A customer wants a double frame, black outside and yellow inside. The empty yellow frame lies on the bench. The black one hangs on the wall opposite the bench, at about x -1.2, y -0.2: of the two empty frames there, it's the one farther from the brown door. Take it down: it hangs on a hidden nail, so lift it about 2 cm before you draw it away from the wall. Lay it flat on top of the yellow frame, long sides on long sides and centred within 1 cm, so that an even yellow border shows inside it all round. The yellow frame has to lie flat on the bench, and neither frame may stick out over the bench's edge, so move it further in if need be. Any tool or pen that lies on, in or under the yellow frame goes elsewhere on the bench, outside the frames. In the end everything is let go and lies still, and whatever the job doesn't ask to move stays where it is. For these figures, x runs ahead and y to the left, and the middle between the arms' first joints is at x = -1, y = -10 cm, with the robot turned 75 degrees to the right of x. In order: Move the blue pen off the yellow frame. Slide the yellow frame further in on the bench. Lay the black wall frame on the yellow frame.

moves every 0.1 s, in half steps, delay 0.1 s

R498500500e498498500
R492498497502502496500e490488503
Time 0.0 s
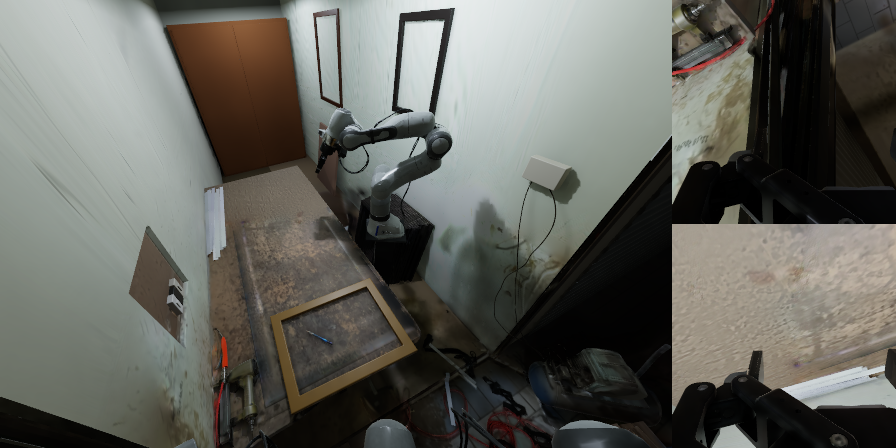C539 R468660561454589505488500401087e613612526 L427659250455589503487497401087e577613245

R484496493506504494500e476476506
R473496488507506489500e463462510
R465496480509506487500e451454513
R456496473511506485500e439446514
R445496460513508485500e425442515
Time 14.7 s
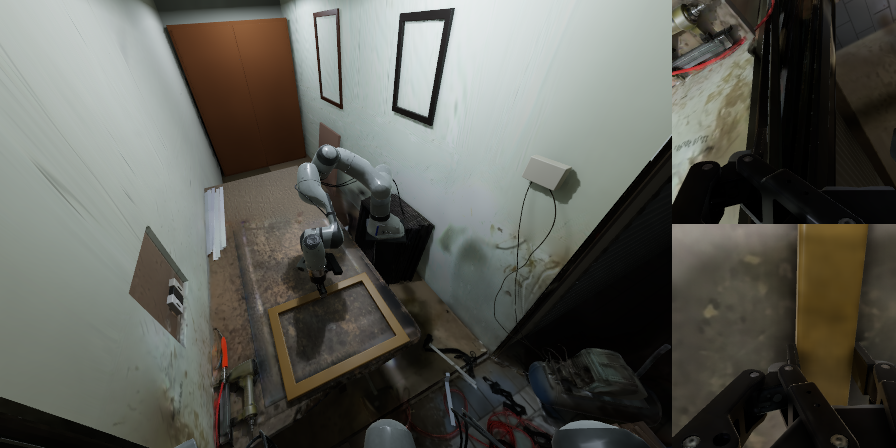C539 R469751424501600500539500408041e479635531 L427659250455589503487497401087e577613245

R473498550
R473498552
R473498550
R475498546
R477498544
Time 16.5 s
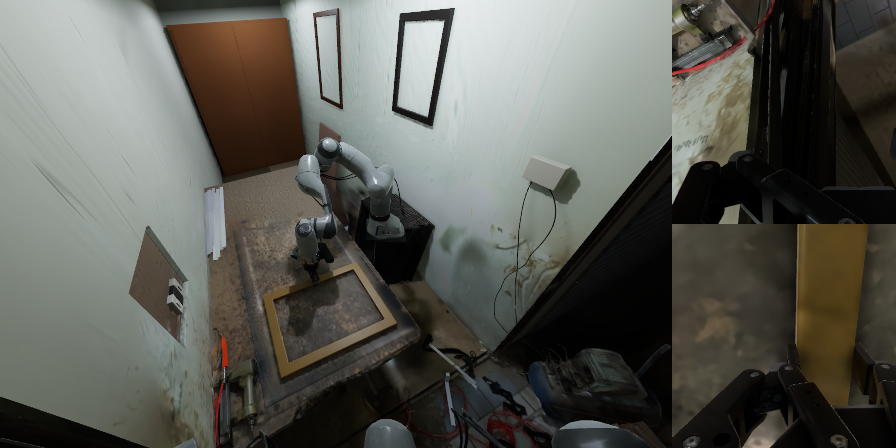C539 R460751440500600500539500408044e481631544 L427659250455589503487497401087e577613245

R502500502500500498520
R504480504502500498512
R502458504
R499416508502502500500
R499394512
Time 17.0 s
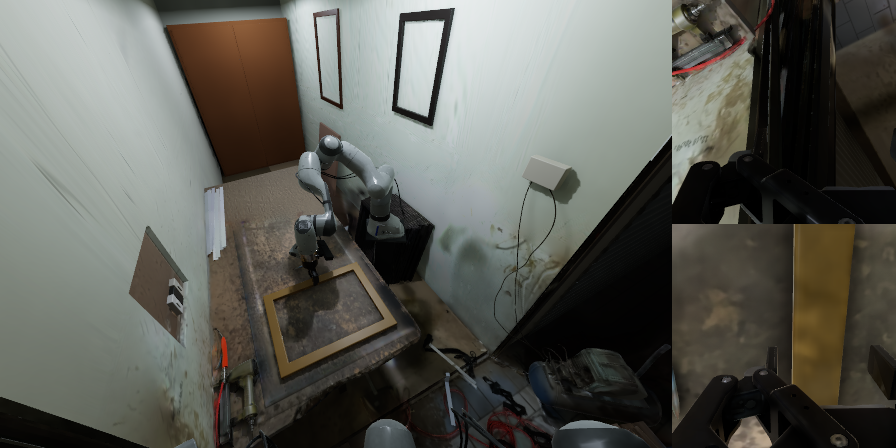C539 R460744439499600500539500408068e483628545 L427659250455589503487497401087e577613245

R480406535500512502500
R462430555498524504500
R433470583497536508509
R416490600497546512509
R409502610499550514512
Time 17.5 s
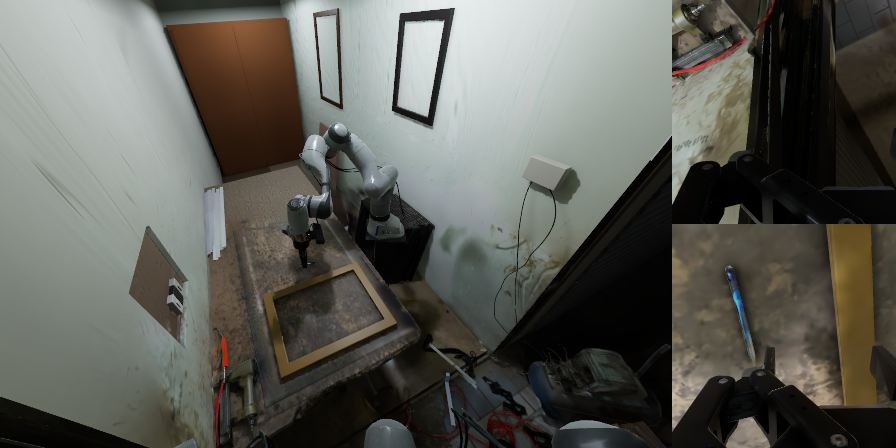C539 R451725450495600500522501402070e492618555 L427659250455589503487497401087e577613245

R413500610499548514505
R417496616501548514507
R424496621501548514500
R434496627503548514505
R440496628505548514500
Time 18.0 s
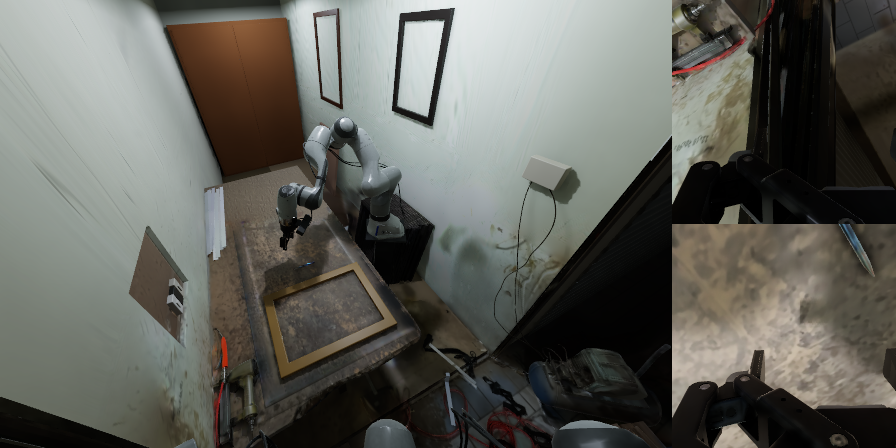C539 R427724481483598506475501403086e502612565 L427659250455589503487497401087e577613245

R451492632507546514500
R455492633507544514500
R465490639509544511500
R473490642509544511500
R485484641511542509500
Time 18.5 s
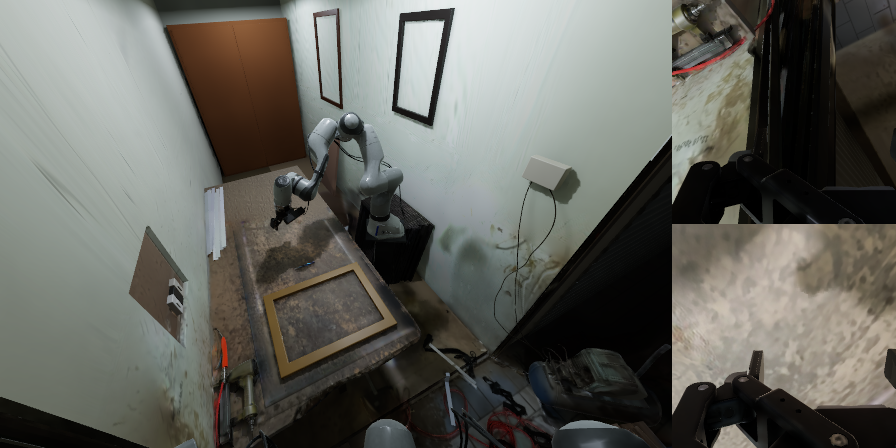C539 R413721521477595523432501427087e512606569 L427659250455589503487497401087e577613245

R493482643511542509500
R503482642511540507500
R509480642513538507500
R521478641512538505500
R529474638512538505500
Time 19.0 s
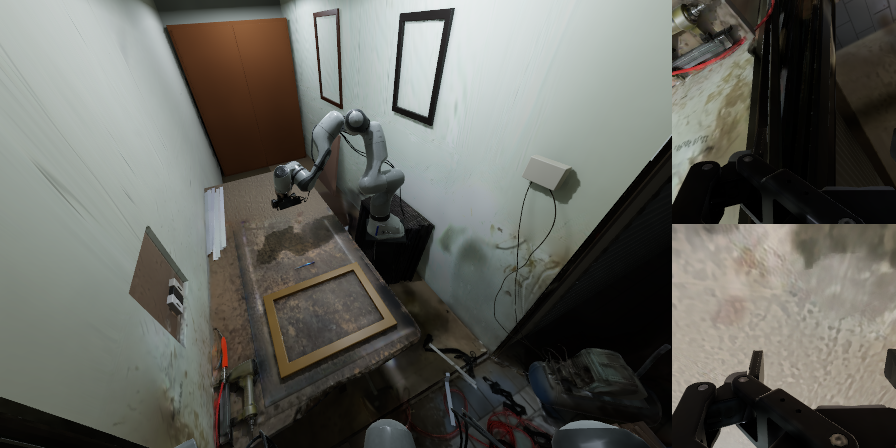C539 R412716556481590540411501455087e521601569 L427659250455589503487497401087e577613245

R539472636512538503500
R547470633514536503500
R556468627514534501500
R564466624514532501500
R572464622512532499500
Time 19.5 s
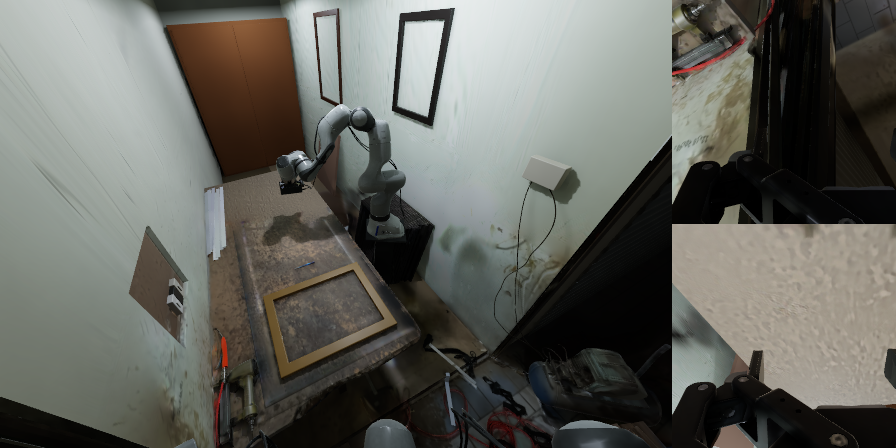C539 R424707595495582557400501491087e530595563 L427659250455589503487497401087e577613245

R578462617512532499500
R585460607512530497500
R591456602514528497500
R598452594514526497500
R602452589512526497500
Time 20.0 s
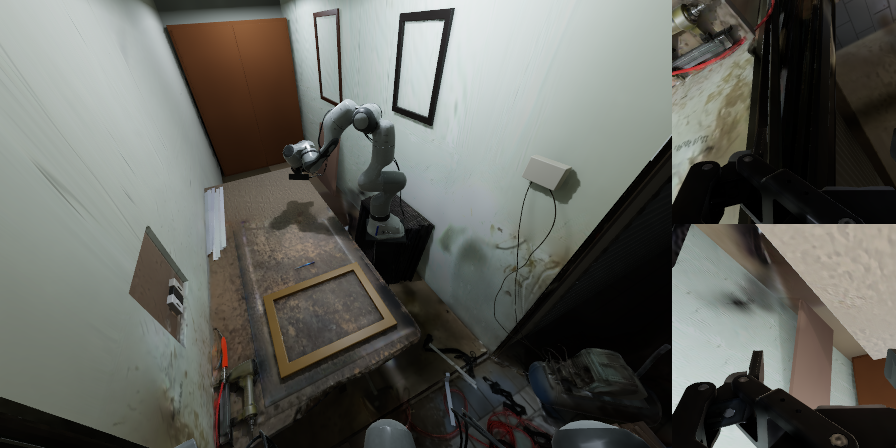C539 R443696623512574566402501517087e535590552 L427659250455589503487497401087e577613245

R608450581512526495500
R609448575512524495500
R615444569510522495500
R616442562510522495500
R618438552512522493500
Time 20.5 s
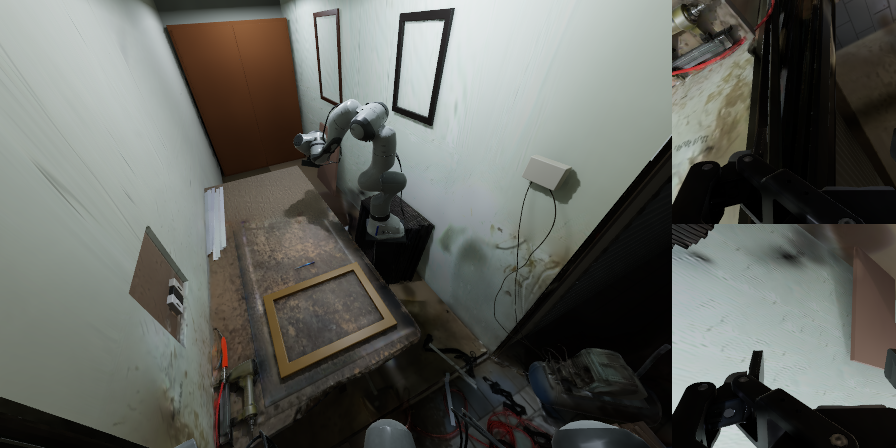C539 R474679647532564570409500542087e535588531 L427659250455589503487497401087e577613245

R619438544509520491500
R625432536509520491500
R624430530510520493500
R622428520509518491500
R621428514509518491500
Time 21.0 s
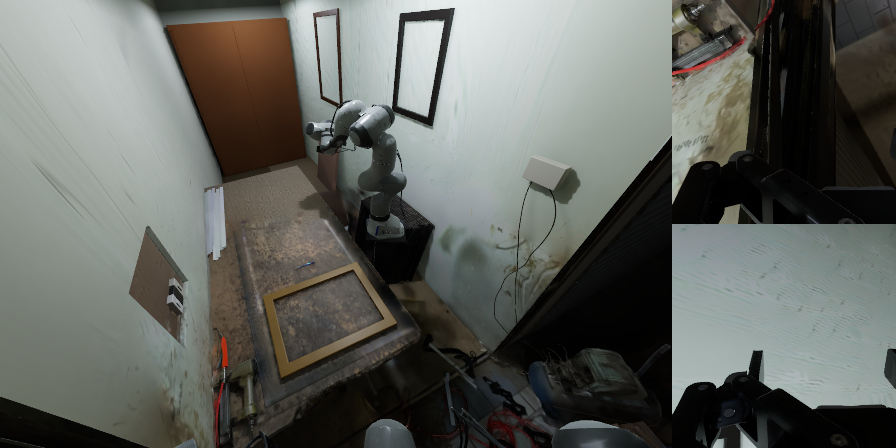C539 R506659658550553569419500559087e536590518 L427659250455589503487497401087e577613245

R621422508509516491500
R621422504507516489500
R618416496507516489500
R616414490507516489500
R613412484507514489500
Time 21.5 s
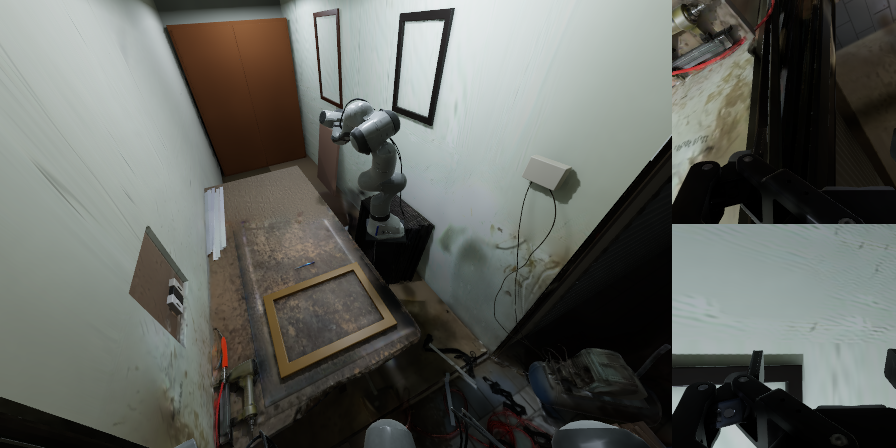C539 R537636659564542564429500571087e538592507 L427659250455589503487497401087e577613245

R613412481507514489500
R609410475507514489500
R606408473505516490500
R598414473505514490500
R591420478505512492500
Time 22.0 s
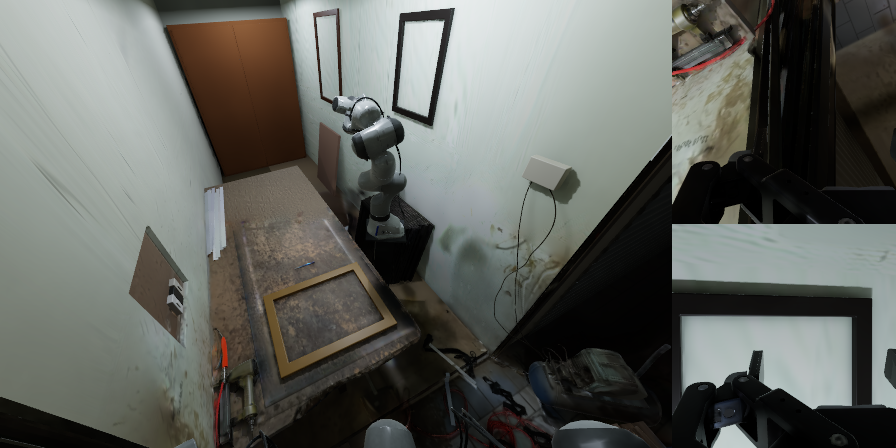C539 R565610652575531558439499579087e540596498 L427659250455589503487497401087e577613245

R569444483504508494500
R549462491502506494500
R522488499
R510500501
R502506502
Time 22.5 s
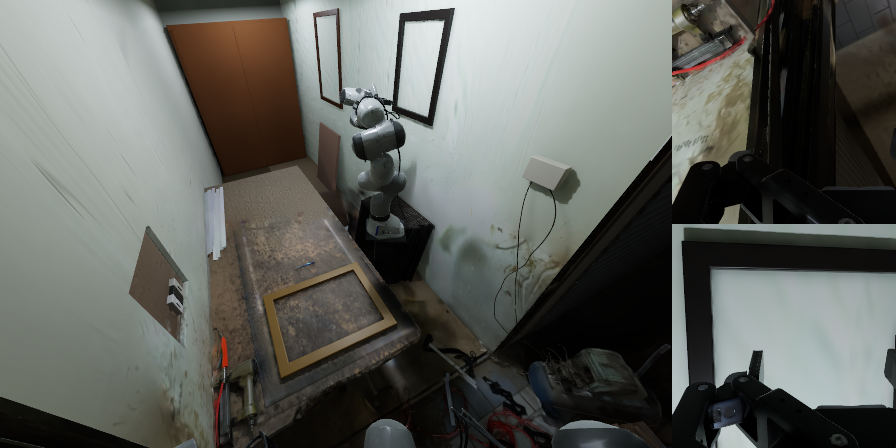C539 R578598649580525555444499583087e540597496 L427659250455589503487497401087e577613245

R502506502
R502506502
R502504502
hold
hold
hold
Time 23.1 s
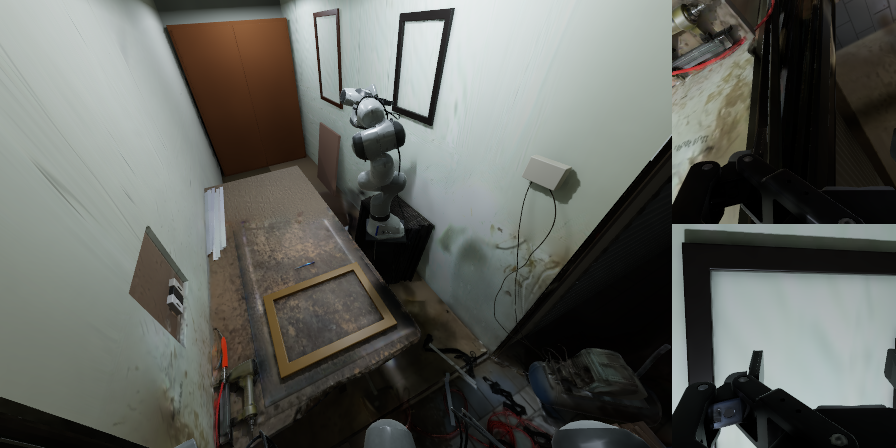C539 R578599649580526554444500583087e540597496 L427659250455589503487497401087e577613245

hold
R516488495500502498500
R531478490502504496500
R559458482506506494500
R575448477505506490500
R588436474507508487493
R592434474507508487493
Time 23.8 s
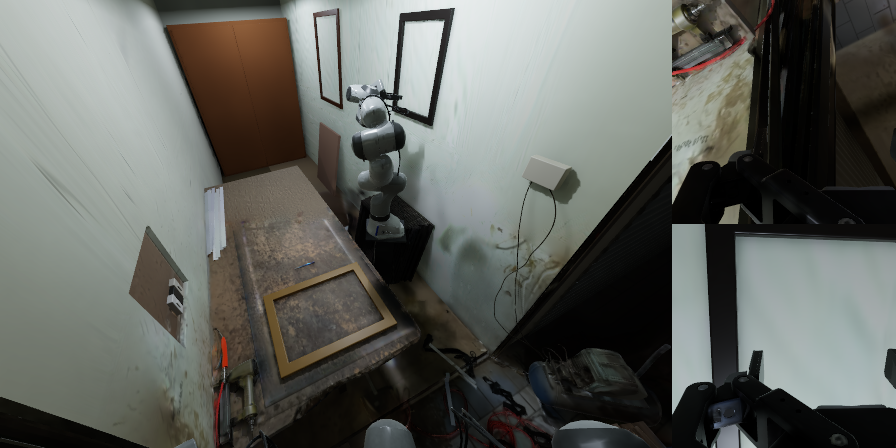C539 R589590645584520551448501586087e540598495 L427659250455589503487497401087e577613245

R594432472509508487493
R596432472509508487500
R595436476507508487495
R593438480507508487500
R590454498505506490500
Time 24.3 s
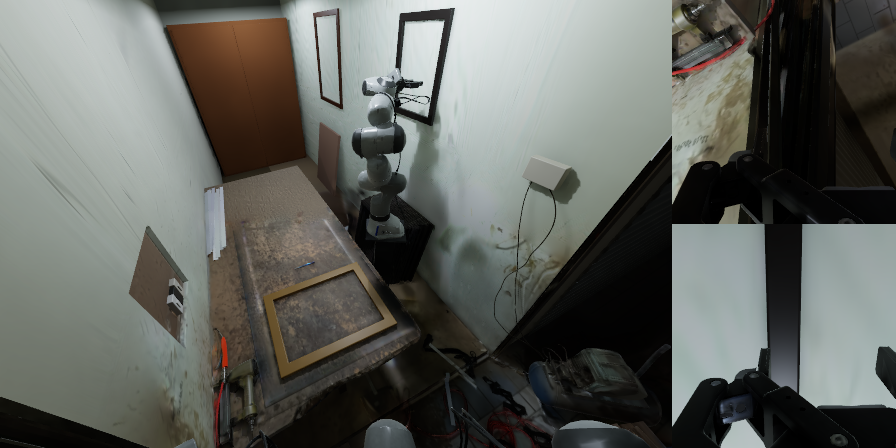C539 R617571637590505542458500591076e541597497 L427659250455589503487497401087e577613245

R587468510504502494500
R578488525
R572494529
R552500527
R539498519
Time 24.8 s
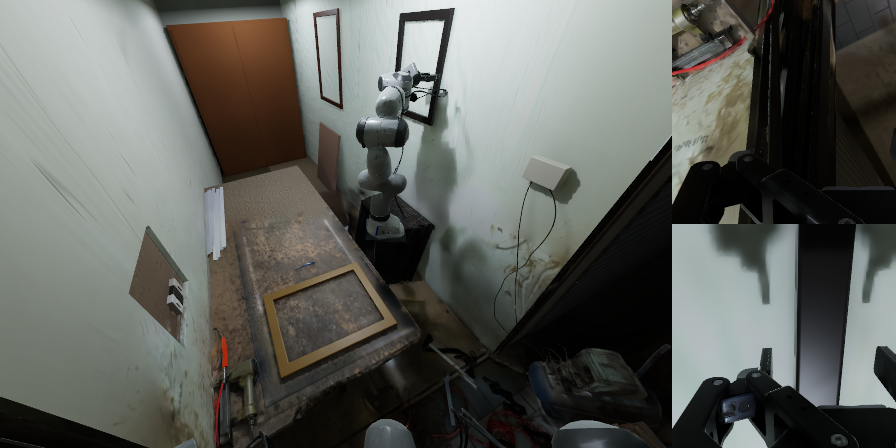C539 R637565640591500540460500591075e545592505 L427659250455589503487497401087e577613245

R527498512
R523500511
R513500507
hold
R500500500502500500460
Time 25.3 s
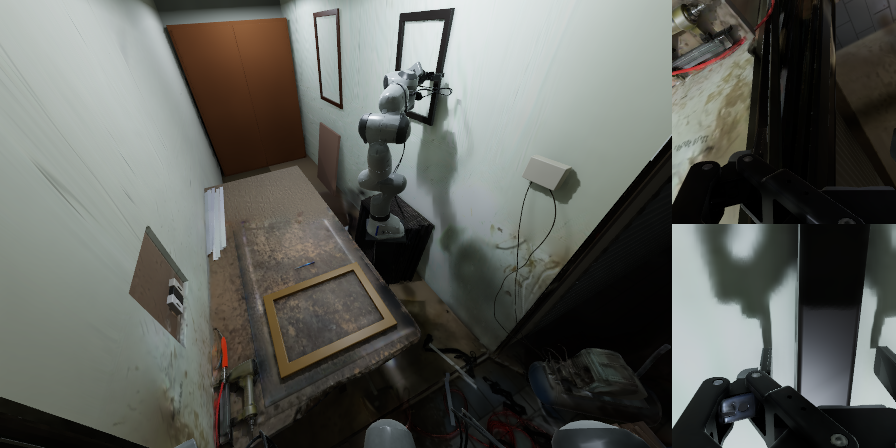C539 R644565644591500540460500591075e548590510 L427659250455589503487497401087e577613245

R502502500500500500460
R502502500500500500460
R502502500500500500460
R500500500500500500460
R500500500500500500460
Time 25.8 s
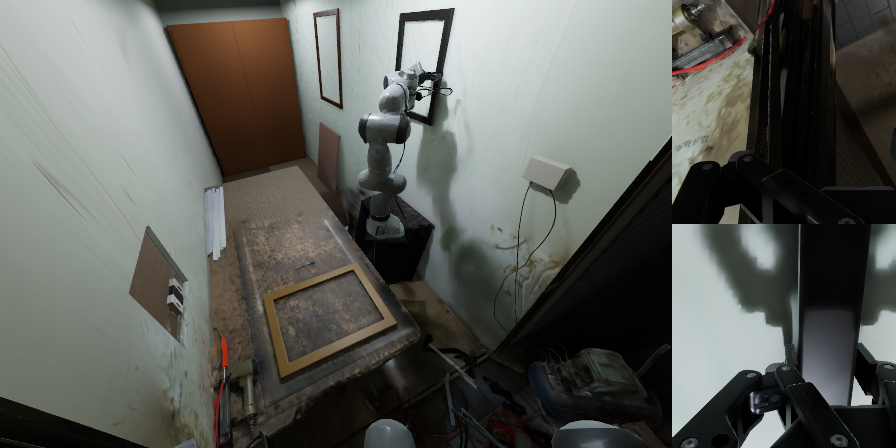C539 R644565643592500540460500592044e548590510 L427659250455589503487497401087e577613245

R502500500500500500460
R502500500500500500460
R500490498504500502460
R496480498506500504490
R496466496510500505490
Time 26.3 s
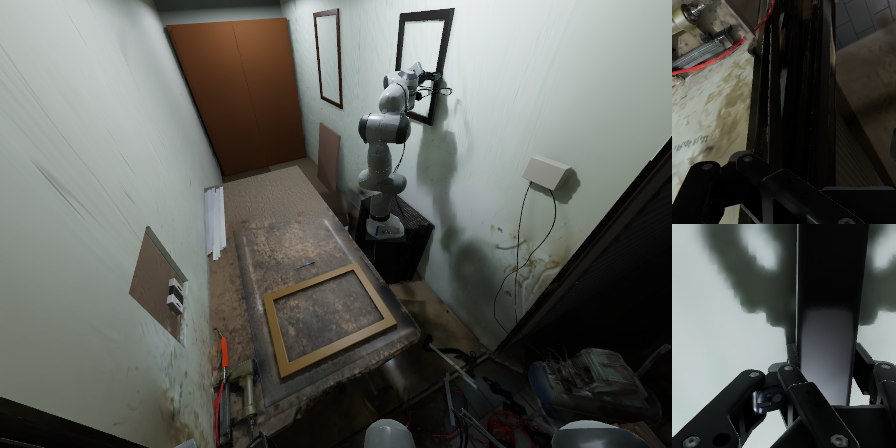C539 R644565644591500541459499591041e548590510 L427659250455589503487497401087e577613245

R494456498510500503490
R490464499510500501490
R486474497508500501490
R467484490
R453486479
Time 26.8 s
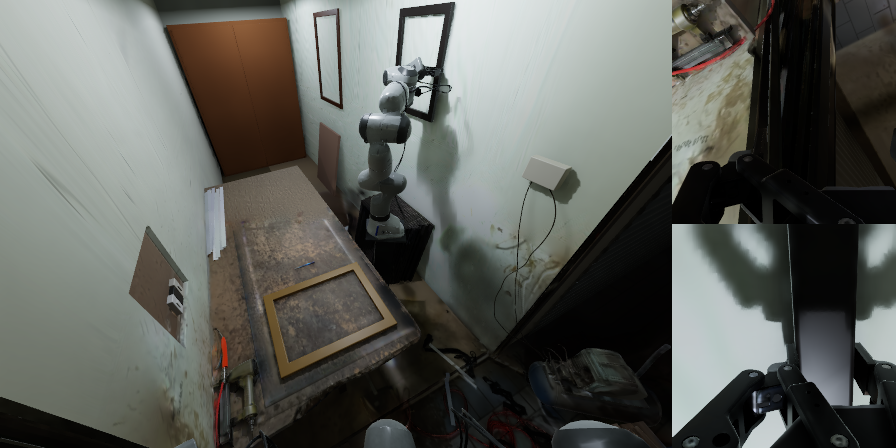C539 R642559643592500540460493591042e548590509 L427659250455589503487497401087e577613245

R438490470
R434494468
R440492472
R446492475
R473492486
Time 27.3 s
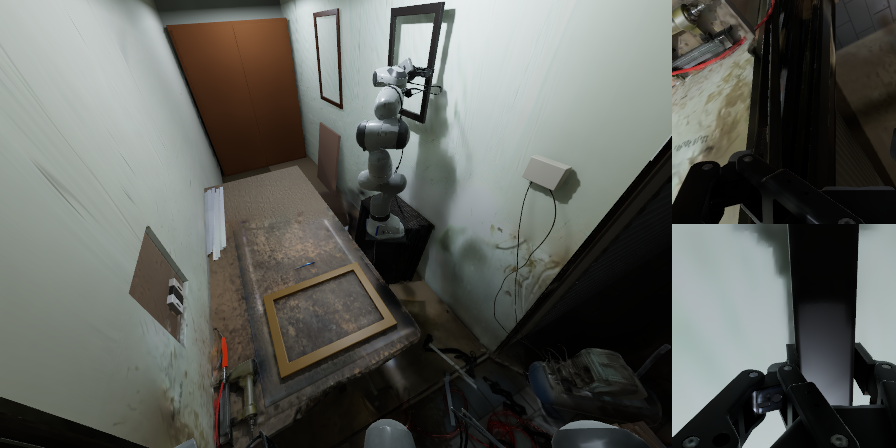C539 R628559637591500540460492591042e545594501 L427659250455589503487497401087e577613245

R490492495
R500492500
R498490500
R496492500
R498496502
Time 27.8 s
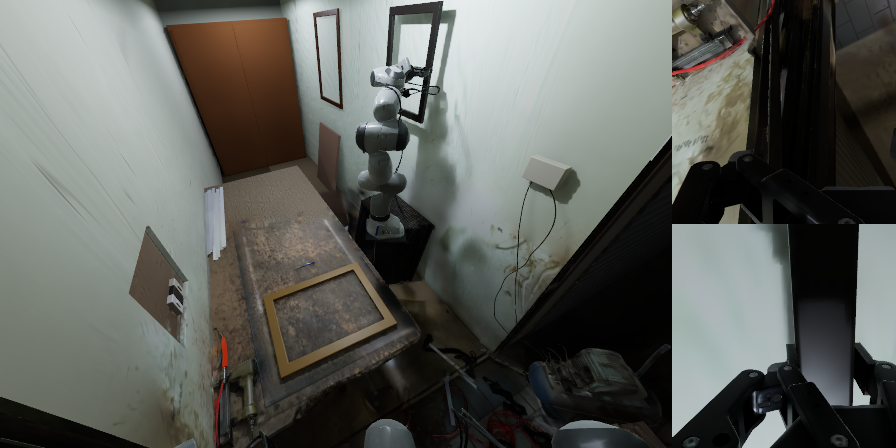C539 R626558635592500540460492591042e544595499 L427659250455589503487497401087e577613245

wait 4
R482500507498496500490
R465502514496494498490
R438504526492490497490
R426508529492488497490
R400510537488482495490
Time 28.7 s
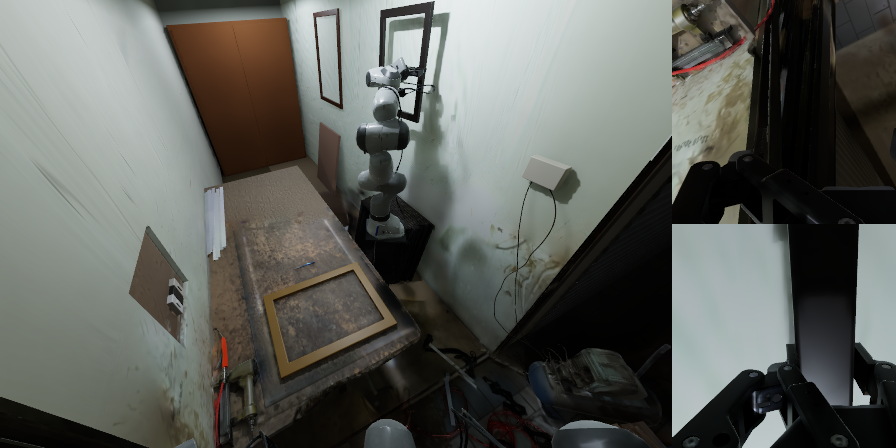C539 R616558640589499546454496589042e545595499 L427659250455589503487497401087e577613245

R386510540486480493490
R372512541484480493490
R372514539484480493490
R370516535483480491490
R370516529483482491490
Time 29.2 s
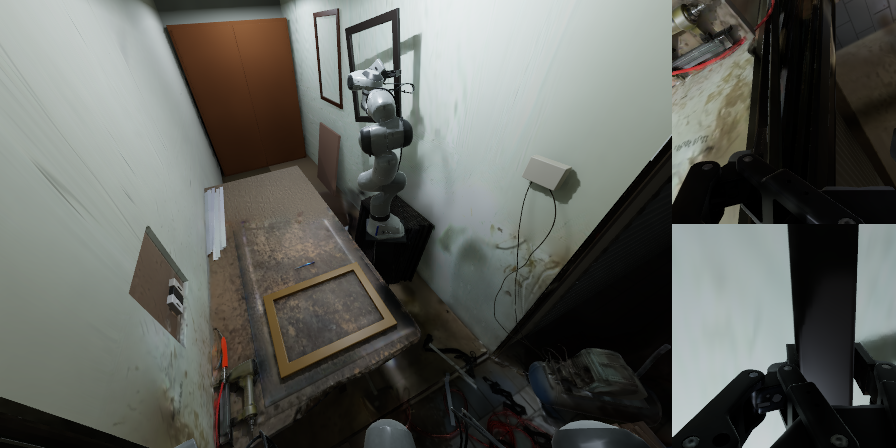C539 R584561652578501563437511577042e548595498 L427659250455589503487497401087e577613245

R369518515481484489490
R366518509479482487490
R368522499479482485490
R369524493481484485490
R369526483481484483490
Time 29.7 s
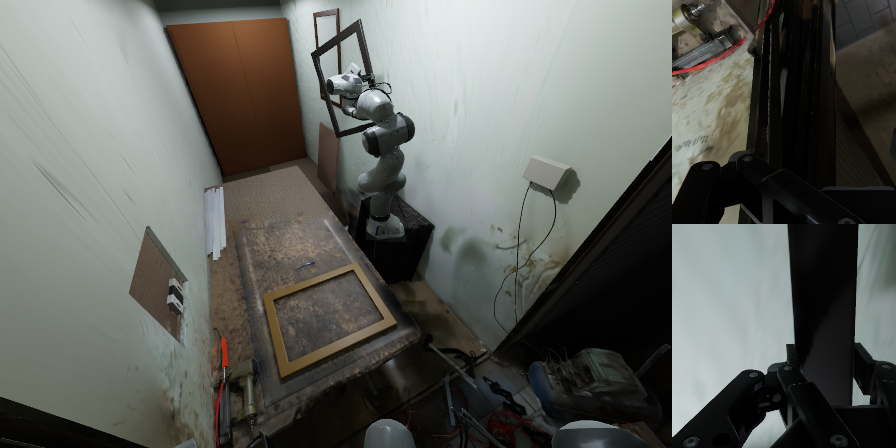C539 R547566655565504576427532561042e551594500 L427659250455589503487497401087e577613245

R368524477479482483490
R373526466479482481490
R377528460479484481490
R379532452481484481490
R380530448481484481490
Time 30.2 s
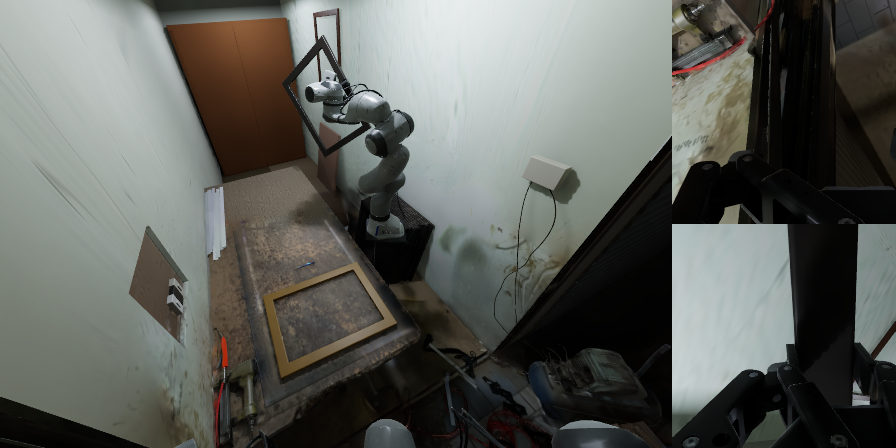C539 R514572648553507585425552542042e552593501 L427659250455589503487497401087e577613245

R386530439481484479490
R389534435478484477490
R393536425480482477490
R397534421480482477490
R406536414480482477490
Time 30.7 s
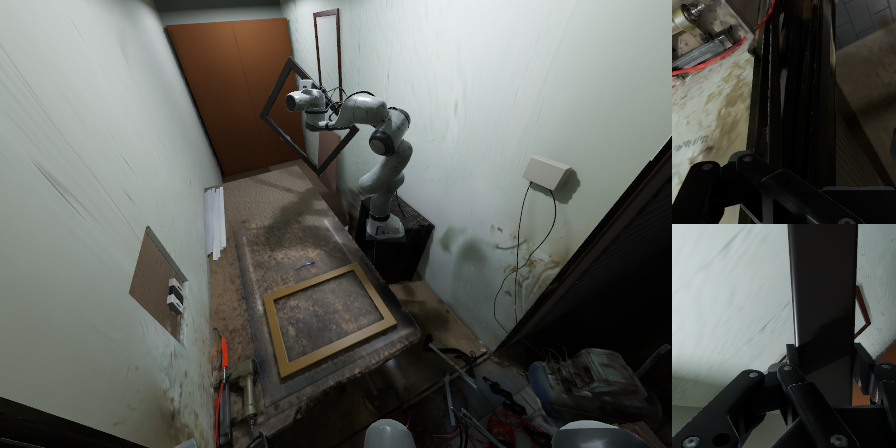C539 R479582629538514592433573516042e553592505 L427659250455589503487497401087e577613245

R408538412480482477490
R414538405482482477490
R419540401482482477490
R427540397482482477490
R431542394484482477490
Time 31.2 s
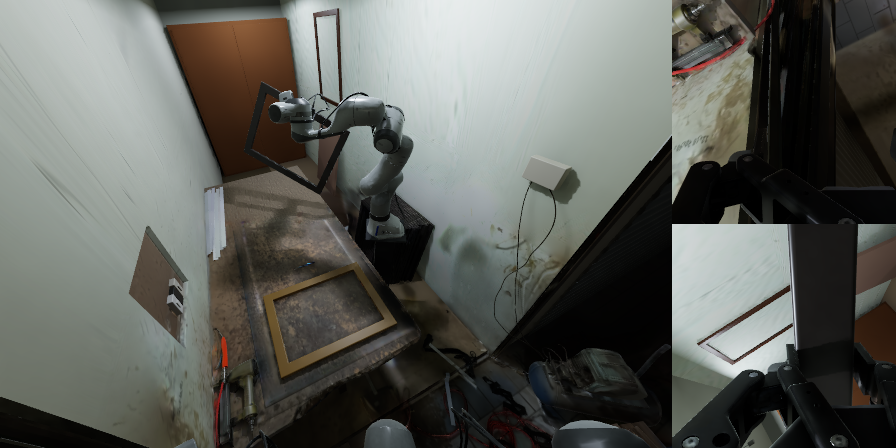C539 R456591606525522594447584494042e553591508 L427659250455589503487497401087e577613245

R438544388484482477490
R442544386485480479490
R452542383485480479490
R456544383485482479490
R464548380485482479490
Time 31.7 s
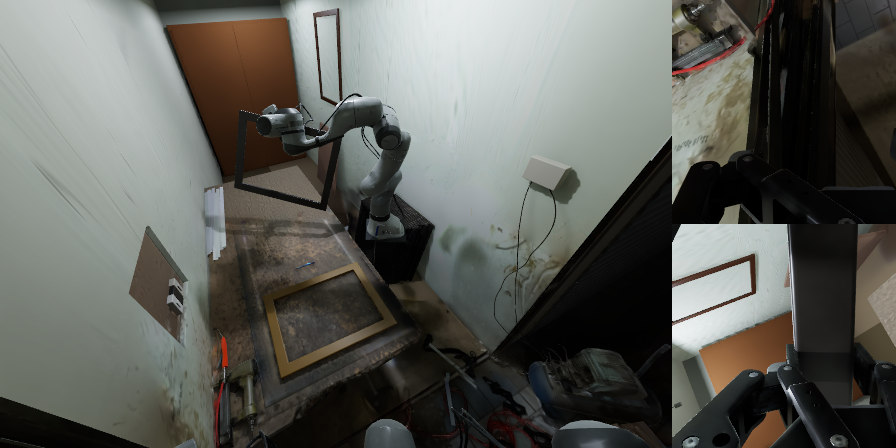C539 R437604572510533594468590472042e549589513 L427659250455589503487497401087e577613245

R468548380485480479490
R478548375487480481490
R484548373487482481490
R490550374487482483490
R494550378487482485490
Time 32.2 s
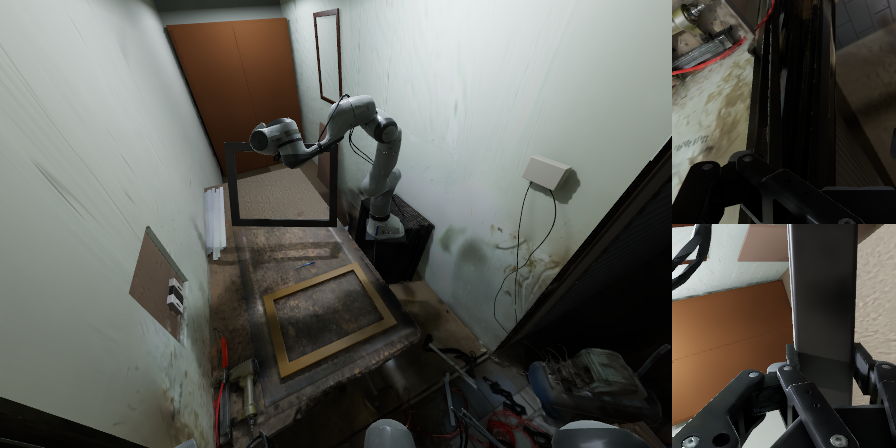C539 R429617538498545589489589455042e540589520 L427659250455589503487497401087e577613245

R502552376487482487490
R510550371487484487490
R516548373487484489490
R522548374487484489490
R530554378487484491490
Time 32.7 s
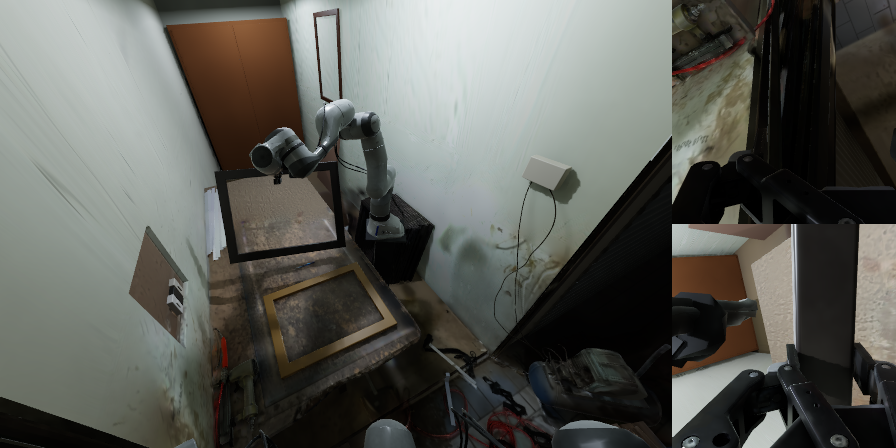C539 R430631504488557581505582443041e520593529 L427659250455589503487497401087e577613245

R534556379485486491490
R542556379485486491490
R544556381485488491490
R553558386486488493490
R555560386486488493490
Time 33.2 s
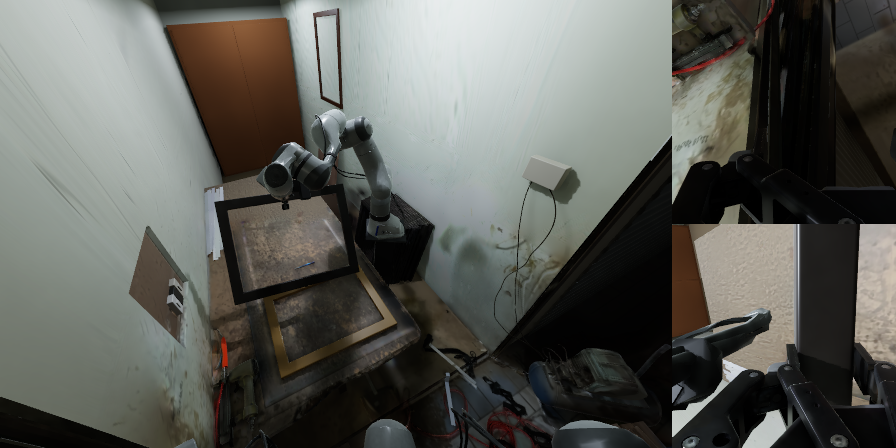C539 R438645474482568572515574434041e511599523 L427659250455589503487497401087e577613245

R563560390486486493490
R565562393485488491490
R568564399485488491490
R568562405485488491490
R561552420487488493490
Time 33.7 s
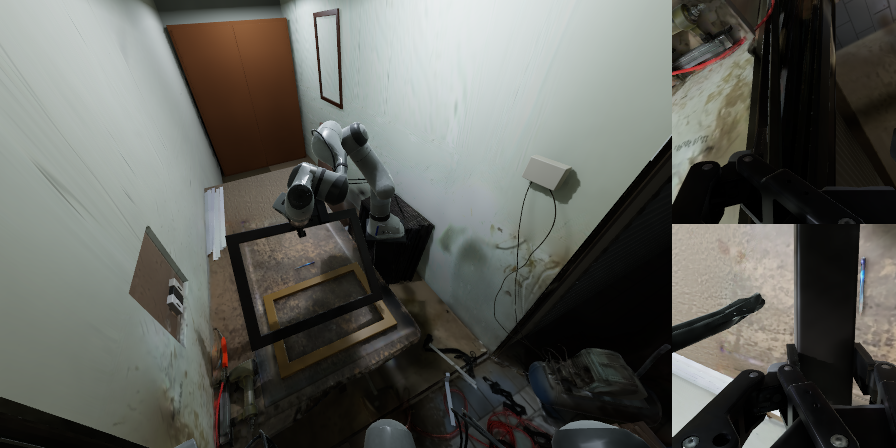C539 R455663442479579557527561425041e506605513 L427659250455589503487497401087e577613245

R554542432489490493490
R537528453494494494490
R528522464496494494490
R515510485
R506502496
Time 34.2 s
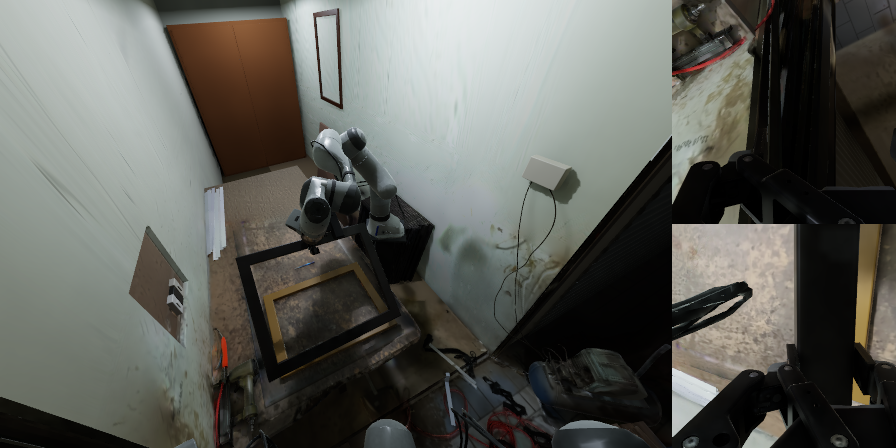C539 R465672428478584550532554422041e504609508 L427659250455589503487497401087e577613245

R502498504
R504498502
R506498502
R506498502
R506498502
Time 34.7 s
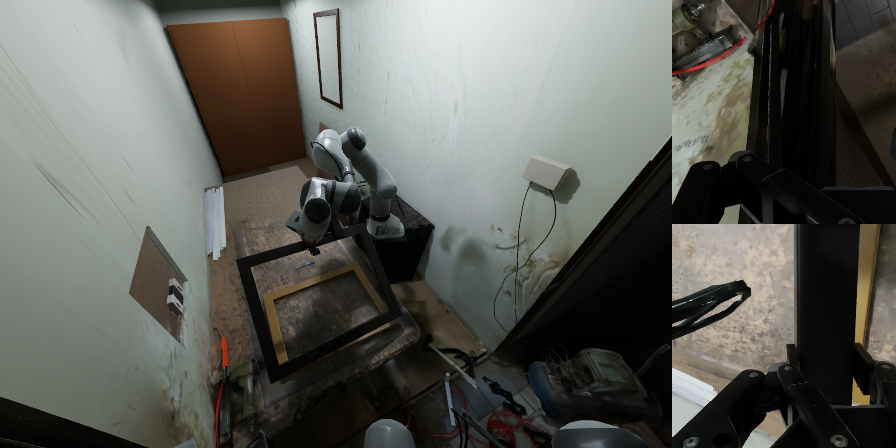C539 R465673427478584550533554423041e504609508 L427659250455589503487497401087e577613245

R502498502
hold
hold
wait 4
R498520504500504496490
R496542506499506490490
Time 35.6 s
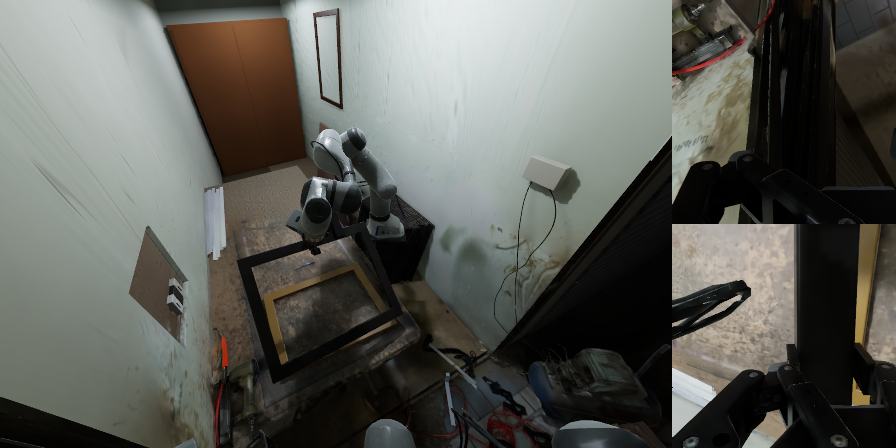C539 R465672428479584550534554423041e504609508 L427659250455589503487497401087e577613245

R493566509497510486490
R492574507495510484490
R495572508495510484490
R497570508497510484490
R493568511493506488490
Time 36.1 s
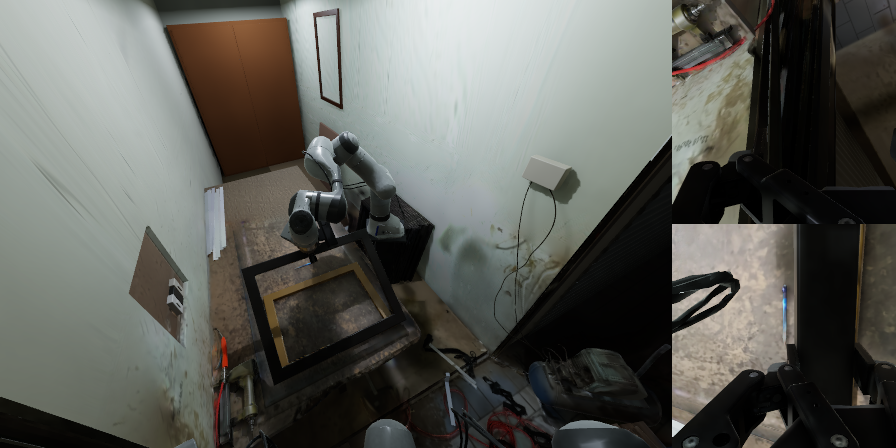C539 R464689431494587549534548419041e497614511 L427659250455589503487497401087e577613245

R493566514489502493490
R493562520486500495490
R493562522486500495490
R491574521482500493490
R490582525479500491490
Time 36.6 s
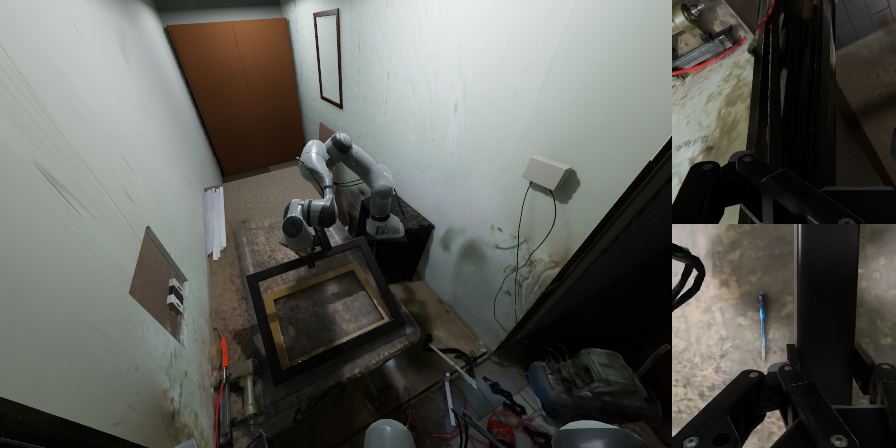C539 R462706436502592540535537414041e491618521 L427659250455589503487497401087e577613245

R490588529475500490490
R490590529473498490490
R492590525475500490490
R493588518477498491490
R497580512484498493490
